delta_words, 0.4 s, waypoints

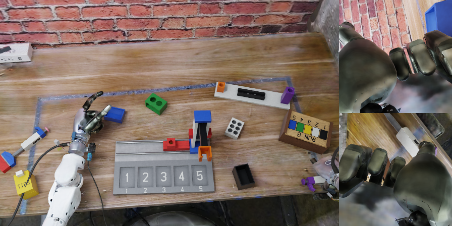R 522 1083 371, 26 96 4, 7 2 -100, 53, tips -5 -130 248, -3 -195 250, 12 -136 156, 36 -137 149, 50 -146 133. L -221 999 615, 84 -19 51, -38 47 80, 96, tips -54 119 230, -55 231 225, -16 150 130, 6 152 125, 21 164 111. Camera 1134, 0 87 50, 100 0 0

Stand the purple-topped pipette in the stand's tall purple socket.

R right 5 down 35 away 1 tipaway 0 close 1i500500500
